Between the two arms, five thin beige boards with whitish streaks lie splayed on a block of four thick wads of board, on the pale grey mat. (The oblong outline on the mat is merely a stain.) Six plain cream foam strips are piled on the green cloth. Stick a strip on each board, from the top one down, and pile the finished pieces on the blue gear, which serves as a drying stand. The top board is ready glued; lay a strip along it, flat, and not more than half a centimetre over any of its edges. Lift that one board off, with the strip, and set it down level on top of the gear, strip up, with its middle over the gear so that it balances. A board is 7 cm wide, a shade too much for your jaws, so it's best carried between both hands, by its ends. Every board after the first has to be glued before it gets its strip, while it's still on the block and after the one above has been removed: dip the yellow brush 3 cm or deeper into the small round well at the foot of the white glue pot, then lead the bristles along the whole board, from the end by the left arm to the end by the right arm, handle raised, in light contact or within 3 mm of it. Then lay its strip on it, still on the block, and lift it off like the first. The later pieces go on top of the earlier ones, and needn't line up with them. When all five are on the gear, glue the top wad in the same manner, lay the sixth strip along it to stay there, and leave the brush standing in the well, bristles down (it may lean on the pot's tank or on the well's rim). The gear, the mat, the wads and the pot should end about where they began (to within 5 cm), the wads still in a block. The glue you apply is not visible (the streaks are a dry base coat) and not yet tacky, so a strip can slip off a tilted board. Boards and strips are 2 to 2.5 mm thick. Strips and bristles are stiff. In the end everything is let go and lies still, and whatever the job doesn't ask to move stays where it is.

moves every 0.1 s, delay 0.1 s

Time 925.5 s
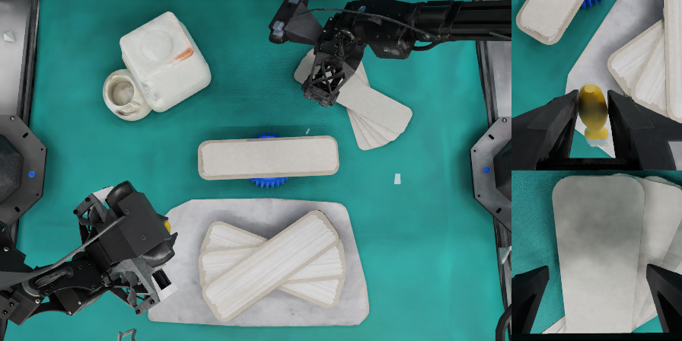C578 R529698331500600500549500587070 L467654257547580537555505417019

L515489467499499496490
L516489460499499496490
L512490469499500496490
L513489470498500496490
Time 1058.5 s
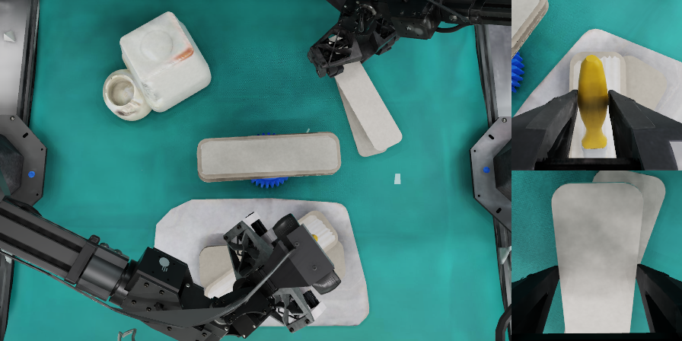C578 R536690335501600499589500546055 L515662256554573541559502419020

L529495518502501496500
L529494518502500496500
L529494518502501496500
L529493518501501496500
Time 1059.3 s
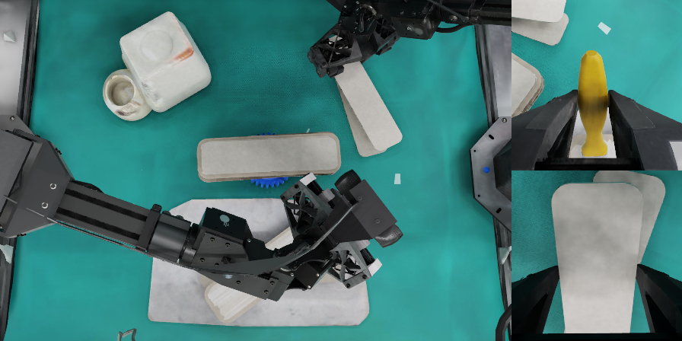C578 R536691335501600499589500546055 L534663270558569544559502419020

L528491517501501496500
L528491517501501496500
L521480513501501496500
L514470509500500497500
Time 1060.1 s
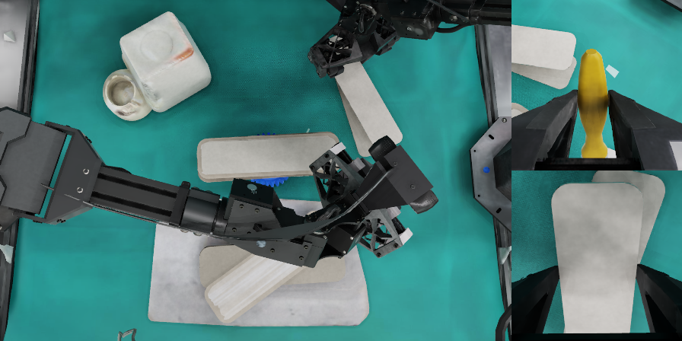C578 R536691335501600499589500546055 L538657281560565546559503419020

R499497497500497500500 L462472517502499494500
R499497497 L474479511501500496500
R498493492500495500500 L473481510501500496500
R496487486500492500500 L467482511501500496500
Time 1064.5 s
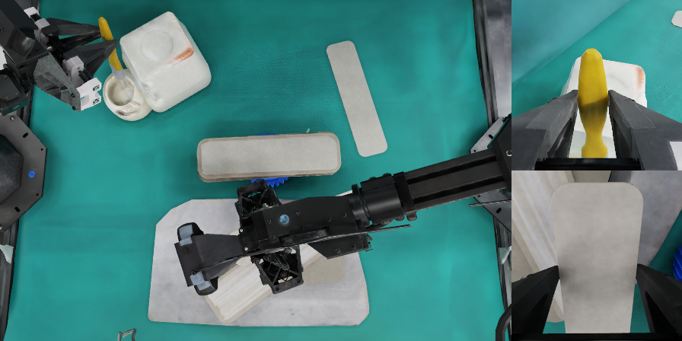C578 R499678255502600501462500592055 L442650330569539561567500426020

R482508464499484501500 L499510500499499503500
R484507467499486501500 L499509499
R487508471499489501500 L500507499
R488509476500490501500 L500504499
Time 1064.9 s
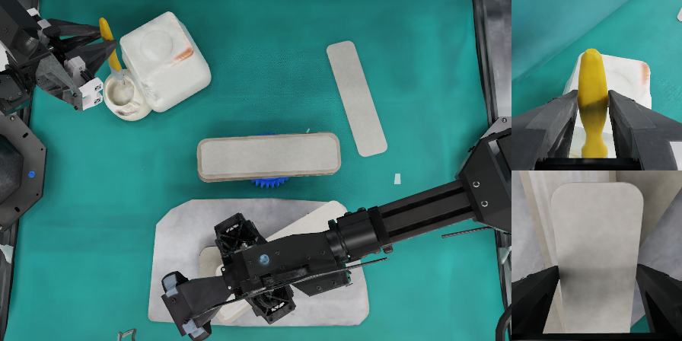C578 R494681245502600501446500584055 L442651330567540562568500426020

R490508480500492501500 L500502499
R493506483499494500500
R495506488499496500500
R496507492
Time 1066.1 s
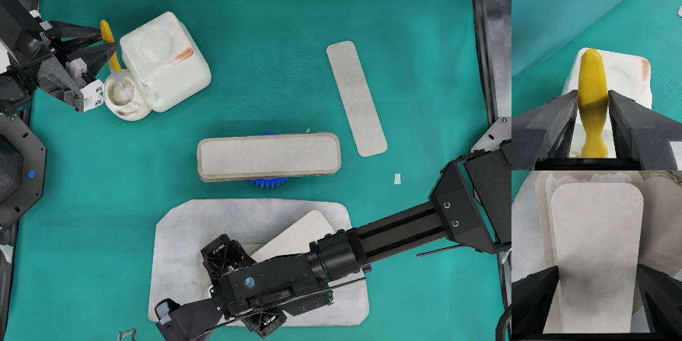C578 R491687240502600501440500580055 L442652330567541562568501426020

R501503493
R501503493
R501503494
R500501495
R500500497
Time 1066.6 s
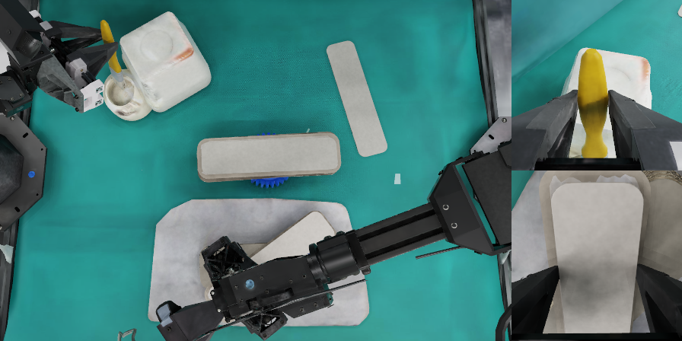C578 R491688239502600501439501580055 L442652330567541562568501426020

R499499498
hold
hold
R499499500500500501490 L501503500499501501490
L501505500
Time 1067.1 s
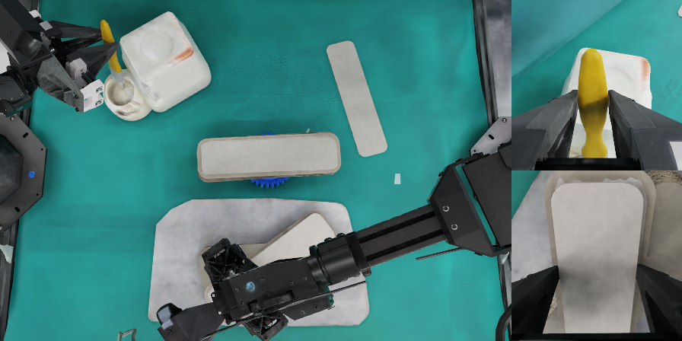C578 R491688239502600500439501580055 L442652330567541561567501426020

R500500500500501500490 L501510501498500502490
L499515502498500503490
R500500501500502500490 L498521502498499503490
R500502501 L498525502
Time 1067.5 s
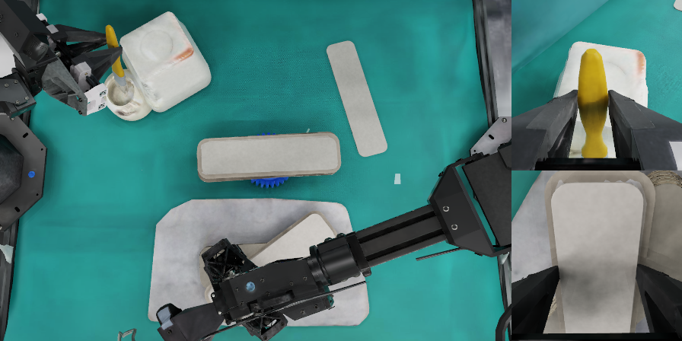C578 R491688239502600500440501580054 L443656329567544560566500425020

L498526502
R500503501 L498526501
R501503501 L499520501
R501503501 L499515501
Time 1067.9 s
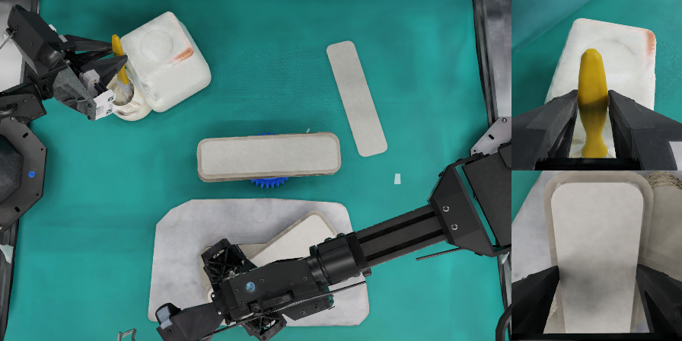C578 R490688239501600500440501580054 L442664330566545560567500426020

R502503501501501499514 L499508500
R502503501501501499512 L498504500
R502503501501501499508 L498502501
R501502501 L498502501
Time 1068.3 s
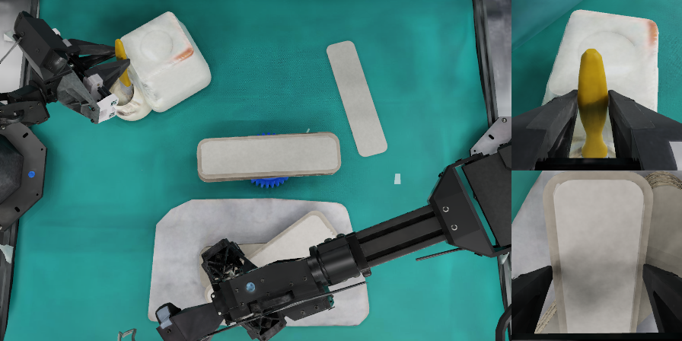C578 R491689239501600500441500581065 L443666330567544560566501425020

R501502501 L498502501
R501502501 L497503501
L498502501500499500531
L499501501500500500531
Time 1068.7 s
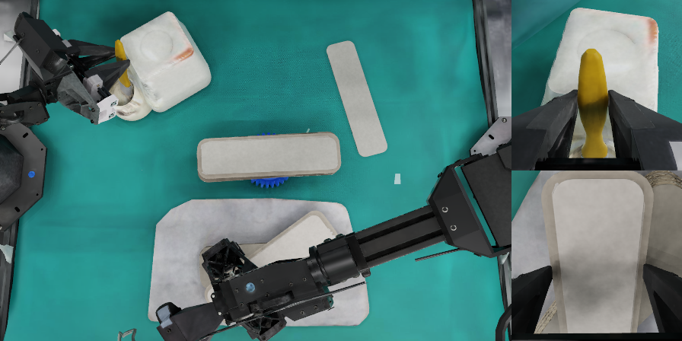C578 R491689239501600501441500581065 L442666330566545560567501426028

L499500501500500500522
L499501500500500500505
hold
hold
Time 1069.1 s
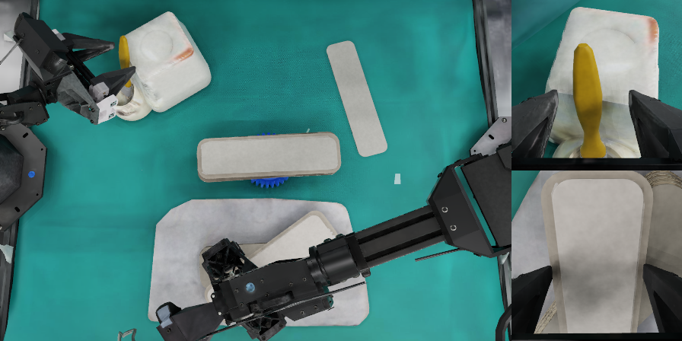C578 R491689239501600501441500581065 L442666330566545560567501425050

hold
R500499500
R500498500
R502489502 L497498497
R504479503 L493495494
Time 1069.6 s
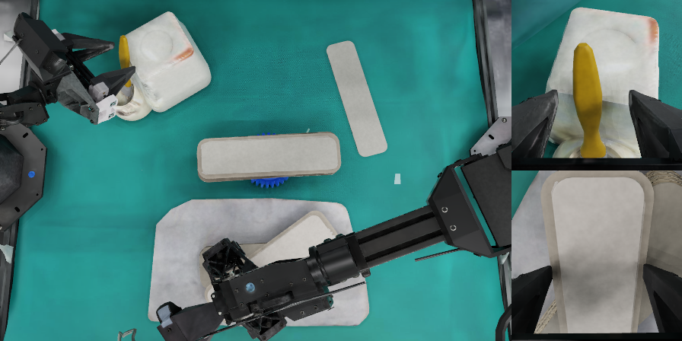C578 R491689239502600501441501581065 L442666330566544561567501426050

R514478511498500502500 L488491485499500501500
R523478519497500505500 L485490476
R518481516497500506500 L490493478497501500500
R518484520497500505460 L497500476494501501500
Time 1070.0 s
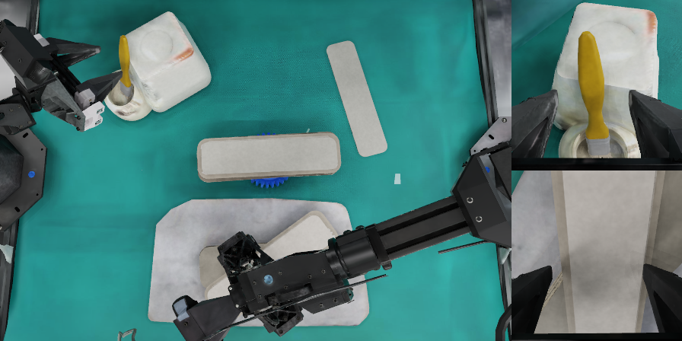C578 R499686243501600500441501581065 L437663324566545560566503425050

R524486523497500505460 L502506474494500504500
R528486527497500505473 L507507467494501505500
R519488520497501504493 L508502475496502503500
R520490520497501504500 L510504474495501504474
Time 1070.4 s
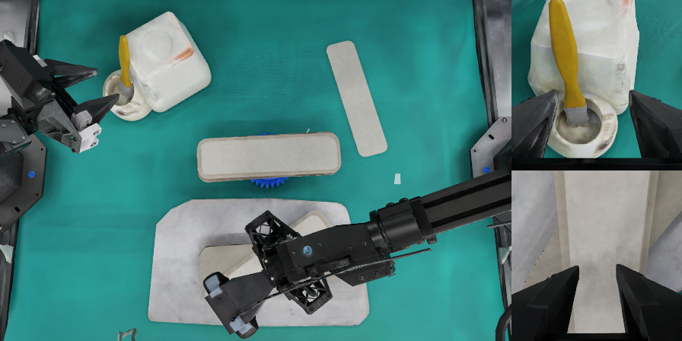C578 R508684250498600498441501580025 L437665315564552557566502425050

R524492522497500504500 L513505470494500505474
R529492526497500505500 L517507460494503507485
R520493520498501504500 L514505469495502505500
R520497520498501504500 L513505470495501504500
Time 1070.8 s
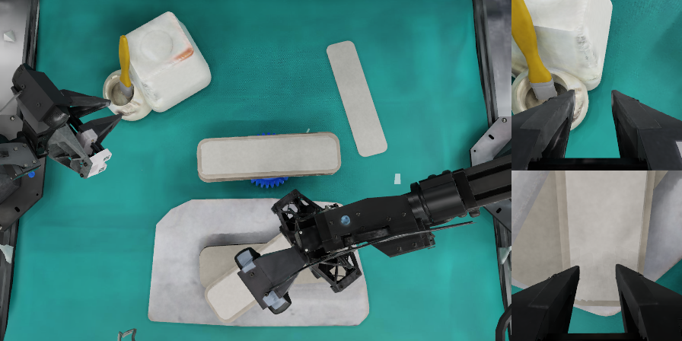C578 R517683257495600496441501580025 L441669305559560554565503424024

R525501521497500504500 L514506466494501505500
R529502526497501504500 L516508459493502506500
R520501520498501503500 L513505469494502504500
R518505517498501503500 L513504469494502504500
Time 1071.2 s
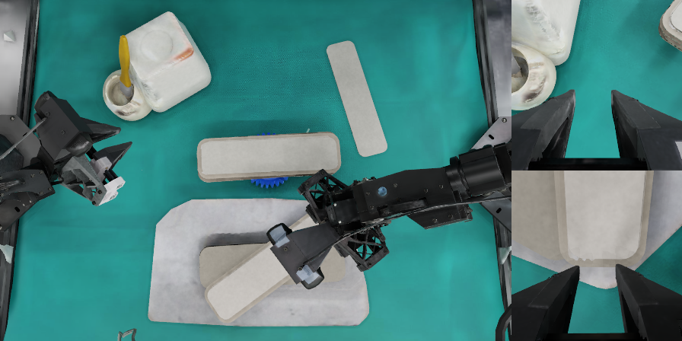C578 R526684264492599493440501580025 L444672295555568550565503424024

R519510516498501503500 L514506464494502505500
R521513519498501503500 L516508457493503507500
R515510515498501502500 L513505468495502505500
R506508508 L512505468495502504500
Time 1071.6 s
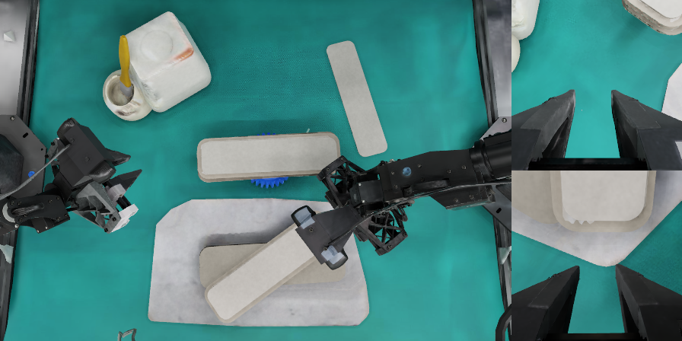C578 R533688269489599491440501580025 L448675284549575545565503424024

R500508502 L513506464494502505500
R498510500499500501500 L516507457493503506500
R499509500 L512504468494502504500
R498509498 L513504467494502504500
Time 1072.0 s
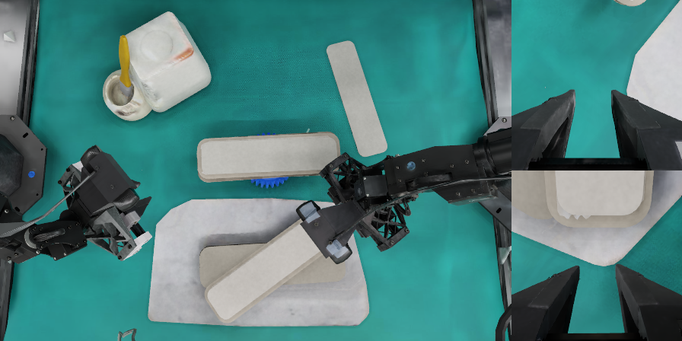C578 R532689269486599490440500580025 L451678274543581540564504424024

R495509497 L514505462493502505500
R493508496 L516506456492503506500
R492505496 L512503466494503504500
R493503496 L512503466493502504500
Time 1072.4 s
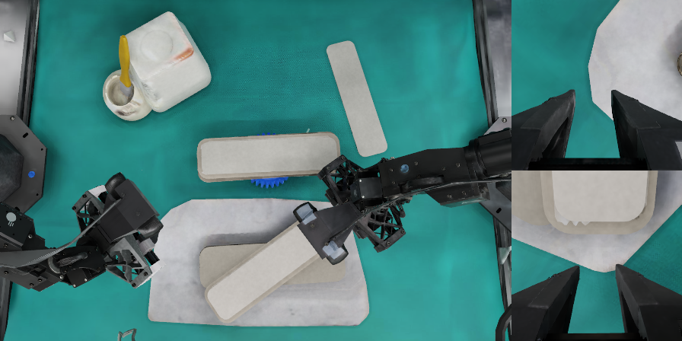C578 R532691268488599490440501580025 L455682263537586535563504423024

R494502497 L513504462493502505500
R495501497 L515506456492502506500
R495501498 L512502466494502503500
R495501499 L512502465493502503500
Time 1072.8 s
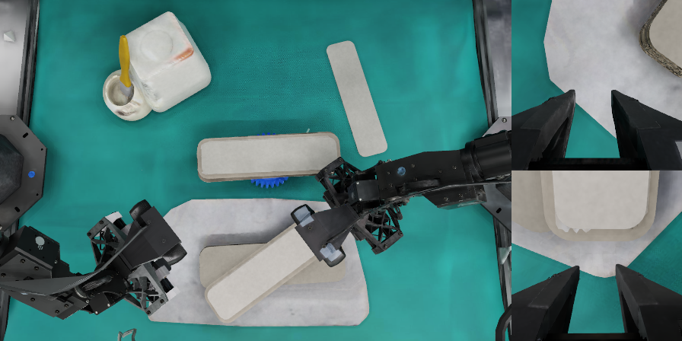C578 R531692267488599490440501580025 L458685252530591529563504422024

R495501499 L514503461492502504500
R496502499 L516504455492502506500
R497501499 L512501466494502503500
L512500465493502503500
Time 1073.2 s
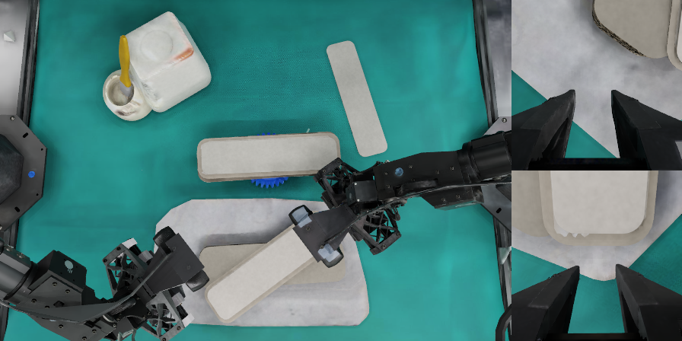C578 R530692267488599490440501580025 L462689242522595524562505422024

L513501461492502504500
L515502457492502505500
L512499466493502503500
L512498471494502502500
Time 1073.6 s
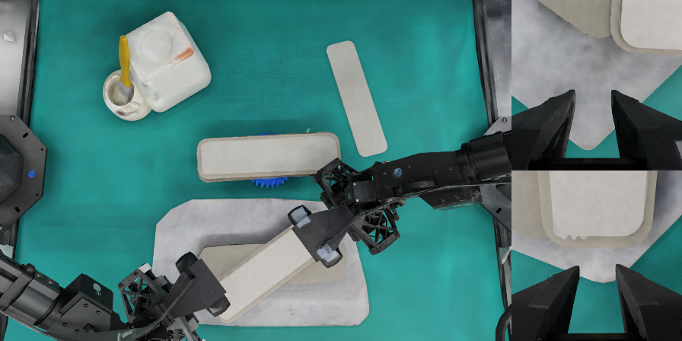C578 R530692267488599490441501580025 L465692231515597518561505421024

L514497474494502501500
L515497477494501501500
L513495482495501500500
L512495490496501499500
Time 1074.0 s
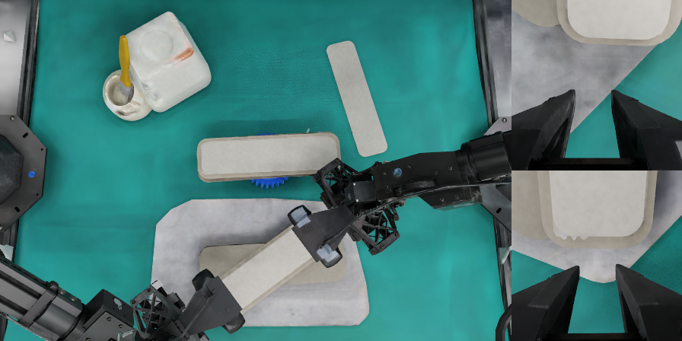C578 R530692267488599490441501580025 L468695225510598514560505420024

L513493496497501498500
L515493499497500497500
L515492499497500497500
L513492498497501497500
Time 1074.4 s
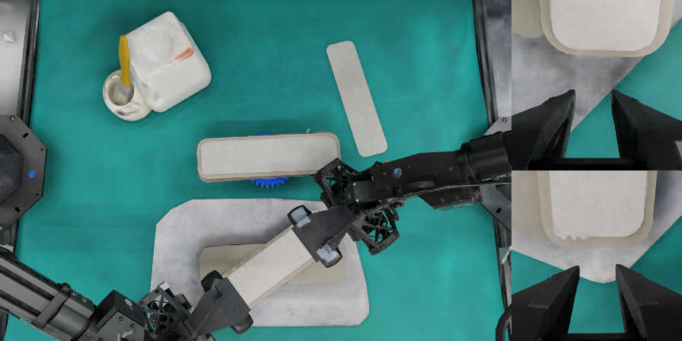C578 R530692267488599490441501580025 L470696226509599514560506420024

L513492498497501497500
L513492498497501497500
L511491497497500497500
L510490496497500497500
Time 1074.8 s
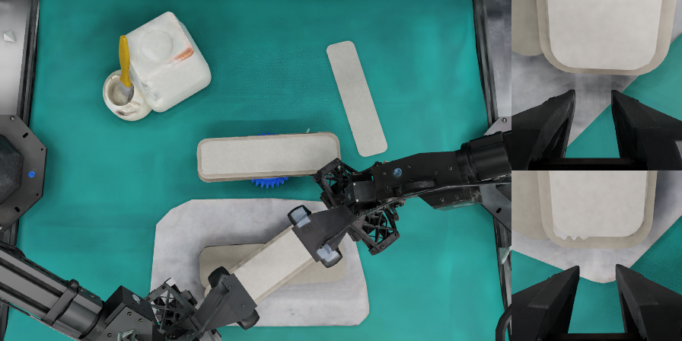C578 R530692267488599490441501580025 L471697227509599514560506420024

L508489495497500496500
L508489495497501496500
L507489495497501497500
L507489495497500497500
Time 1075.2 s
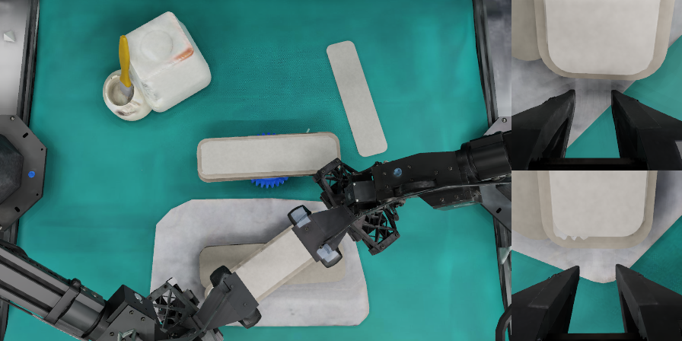C578 R530692267488599490441501580025 L472697227509599513560505420024

L506489496497500497500
L505490497498500497500
L503492497
L502494498
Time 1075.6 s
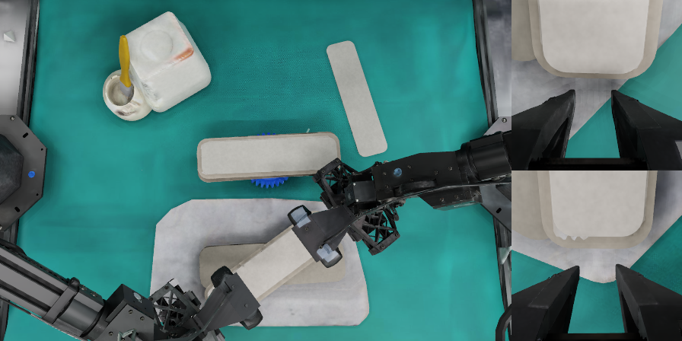C578 R530692267488599490441501580025 L473696226511599512560503420024

L502496499
L501498499
hold
hold
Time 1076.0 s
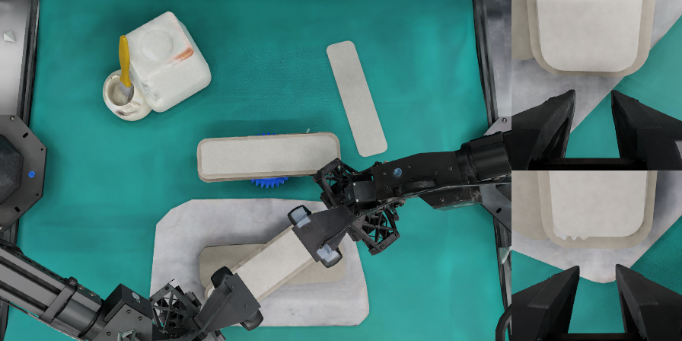C578 R530692267488599490441501580025 L474695226512599511560502420024

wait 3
R499500499 L501501501
R497499497 L503500502
R493499495 L505500506
R490499493 L507501509
R489499492 L509501511
R489499492 L509501510
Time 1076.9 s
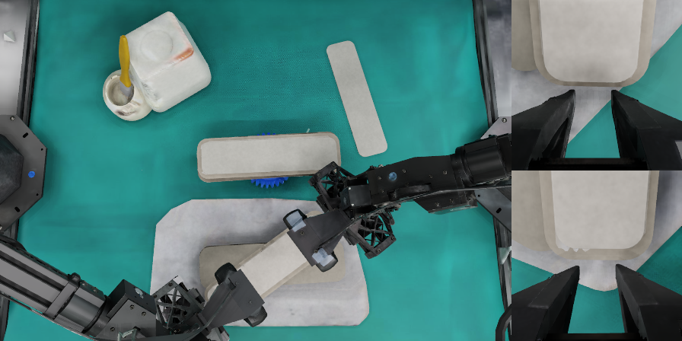C578 R528692265488599490440501580025 L476694228512599511560502420024

R491499493 L509502510
R491498493 L510502512
R492498493 L511503514
R493497493 L511504516
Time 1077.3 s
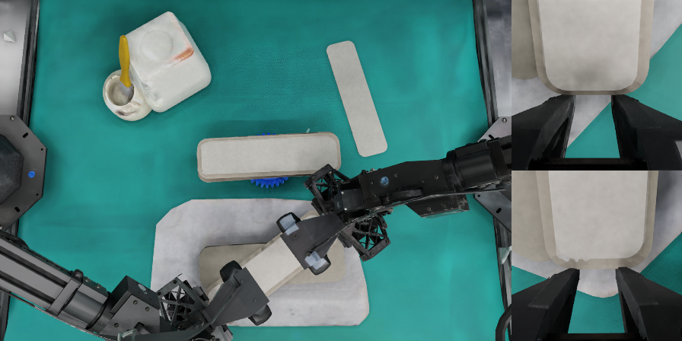C578 R527693265490599491441501581025 L476694228512599510558501419024

R493497494 L511504517
R493497493 L511504517
R493496493 L511504517
R493496493499500503500 L511503517
R493492493 L511499517
R493488493 L511495517
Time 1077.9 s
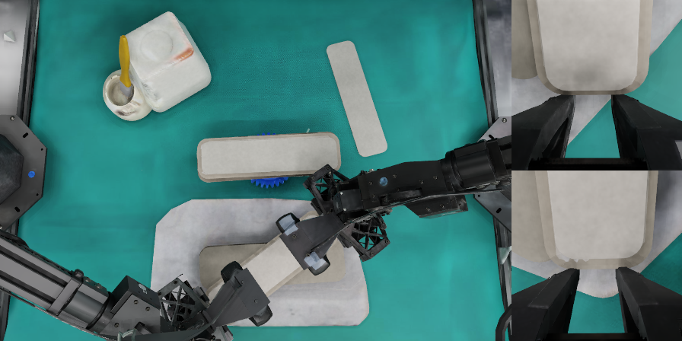C578 R527693265490599491441501581025 L476693227512599510558501418024

R493483493 L511492518
R492479494499500504500 L512488517
R491478493499500504500 L511487516
R490479493499500505500 L511489515
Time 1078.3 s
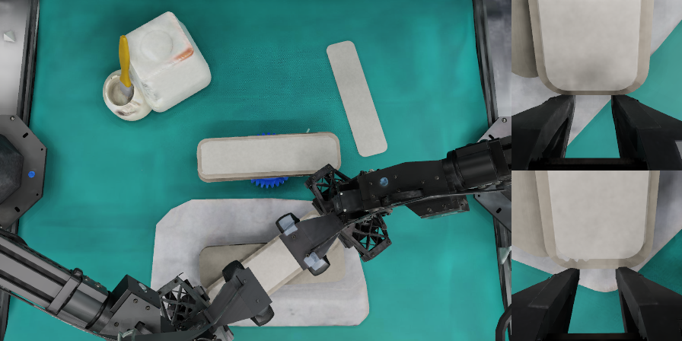C578 R528690265492599492441502581025 L476691228511599510558502418024

R490482493498499505500 L511493516501497499500
R490485493498499505500 L512495515
R490486493498500505500 L512497515500497499500
R490486493498500505500 L511498515
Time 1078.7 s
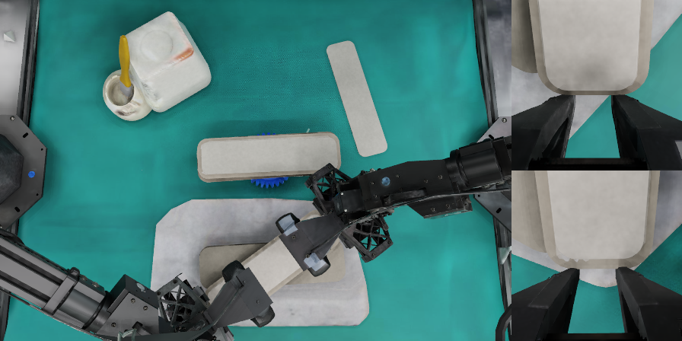C578 R528689265492599492441502581025 L476689228511599510558502418024

R490487493498500505500 L511498516501497499500
R490487493498499505500 L511498516501497499500
R490487493498499505500 L512498516501497498500
R490487493498500505500 L511498516501497498500
R489487493498500506500 L511498516501497499500
R490487494498500506500 L512498516501497498500
R490487494498499505500 L511498516501497499500
R490484494498499505500 L511494516501497498500
R490480494498500505500 L511491516501497498500
R490471494499500506500 L511483516501497499500
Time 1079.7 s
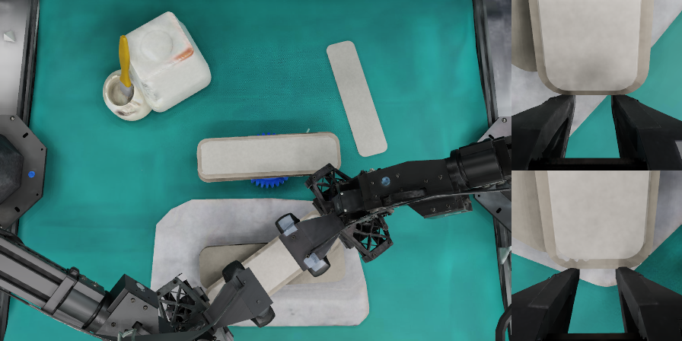C578 R528688265493599491441503581025 L476688228511599510558502418024

R490464494499500506500 L512475516501497499500
R491463497498501505500 L510474521501499498500
R492466500498503505500 L509477527501501498500
R494474508498507505500 L507485541501504499500
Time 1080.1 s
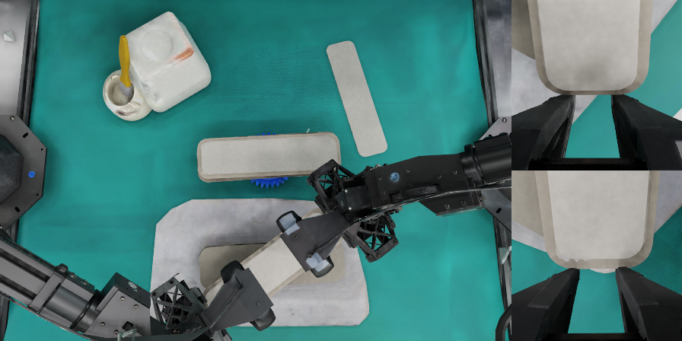C578 R528681265492599492442502581025 L477680228512599509555501417024

R494480515499510505500 L503494554501505500500
R495486520499512505500 L503500561501506499500
R497489521499513505500 L504502563502507499500
R497490517498511505500 L506503556502505499500
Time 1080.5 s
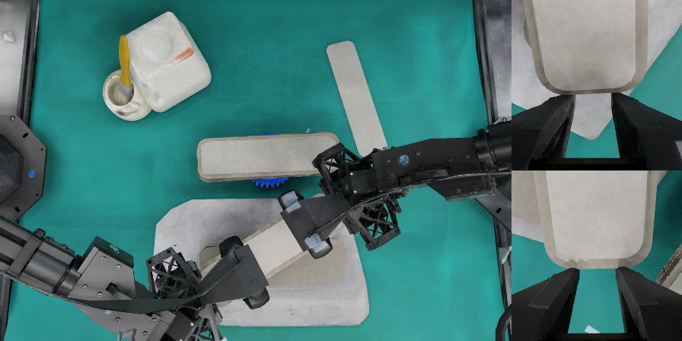C578 R529678272491599493452501588025 L474678240512599507544501410024

R496490516499511505500 L506502555501505498500
R495490517499512506500 L505502557501506498500
R494490515499511506500 L505502552501505498500
R493490517499511506500 L505502552501505498500
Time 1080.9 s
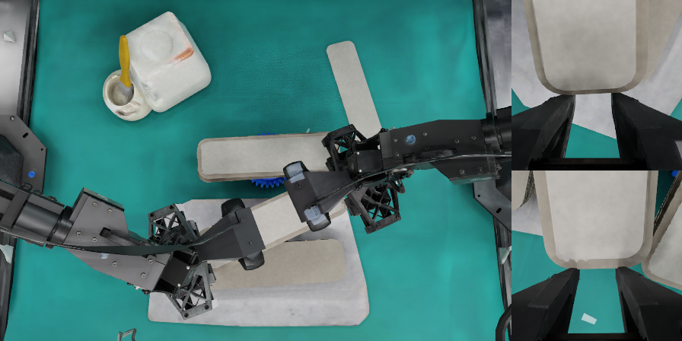C578 R531678278491599495462501593025 L472678254512599505534501406024

R493491518499511506500 L504502553501507498500
R492491516499510506500 L505501548501506498500
R491490517499511506500 L505501548500506497500
R491490518499512507500 L504502549500507497500
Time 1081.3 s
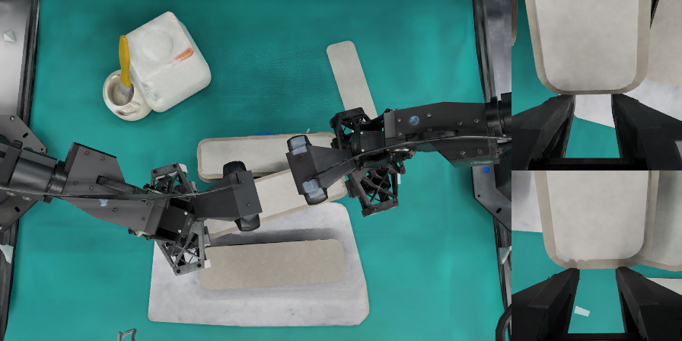C578 R532678284491600496473501596025 L470678267511599503523501403024

R491490517500511507500 L505501543500506497500
R490490518500511507500 L505501543500506497500
R489490518500510507500 L504501541500508497500
R489489515500509507500 L504501534500506497500
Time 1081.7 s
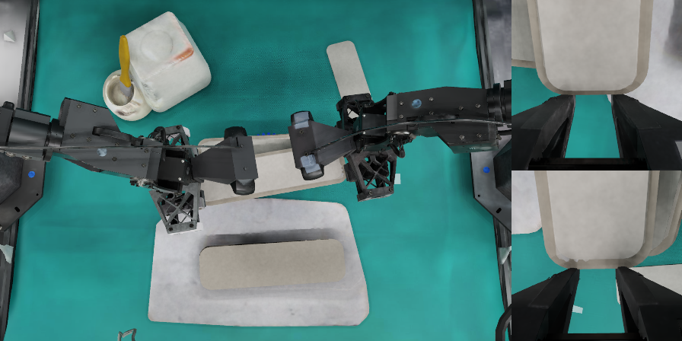C578 R532678290490600497486501599025 L469678281512599502513500401024

R489493513500508506500 L506503528500505496500
R489495511500506506500 L505507522499505497500
R489495508501505506500 L506506516499503497500
R490501506501503506500 L507510508499501497500
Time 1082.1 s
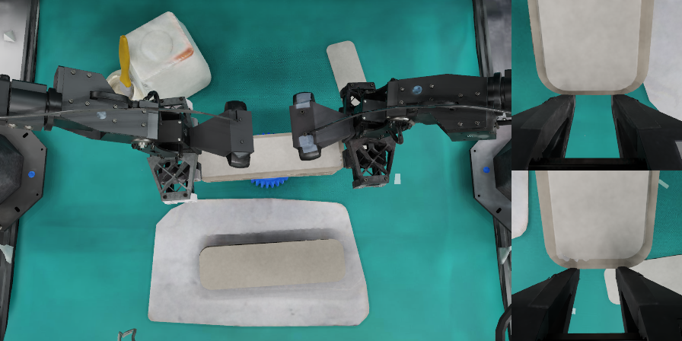C578 R532678294489599498493501600025 L469679290512599501506500400024

R490505502500502506500 L507514503
R490506502500501505500 L507514501
R490506502500501505500 L507515501
R490505501500501504500 L507514500
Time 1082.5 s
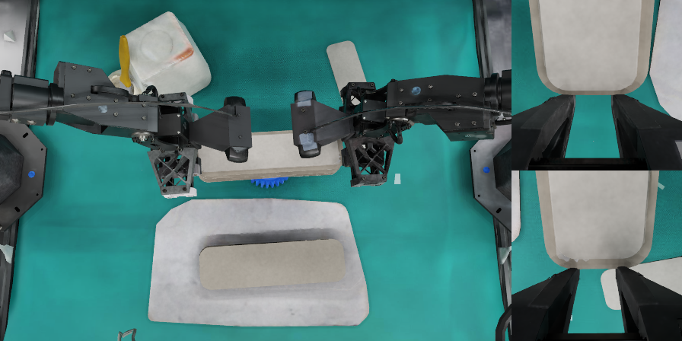C578 R532681294488599499494500600025 L469681291514599500506500400024

R490505501500501504500 L507515500
R490505501500501504500 L507514500
R490504501500501505500 L507513500
R490502501500501505500 L506512499
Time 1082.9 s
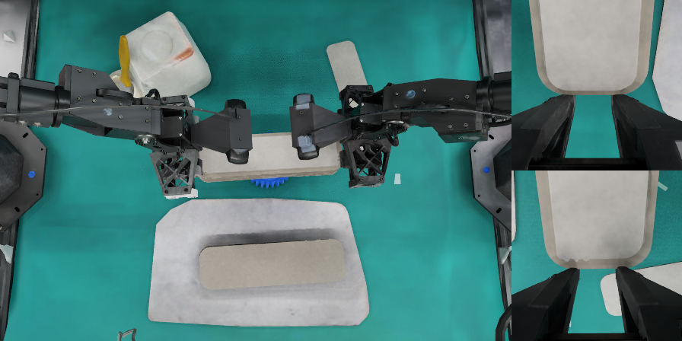C578 R532684294489599499494500600025 L469684291513599500506500400024

R490500501500501505500 L506509500
R490498501500501505500 L506508500
R490497501500501505500 L506507500
R490496501500501505500 L507507500
